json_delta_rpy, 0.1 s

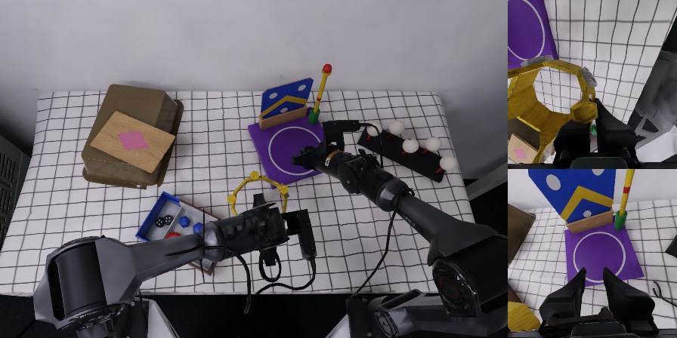R 371 -151 123, 58 25 -78, 16 -97 -19, 26. L 175 -33 133, 22 -4 -98, -96 -16 -21, 5. Camera 0 3 850, 41 -2 -91, -1 -100 1

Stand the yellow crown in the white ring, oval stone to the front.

{"right": {"position": {"x": -9.9, "y": -2.1, "z": -1.7}, "rotation": {"roll": -0.8, "pitch": 2.6, "yaw": -0.6}, "grip": 0.25}, "left": {"position": {"x": -3.1, "y": -3.7, "z": -5.0}, "rotation": {"roll": 0.1, "pitch": 1.9, "yaw": 1.6}, "grip": 0.00}}
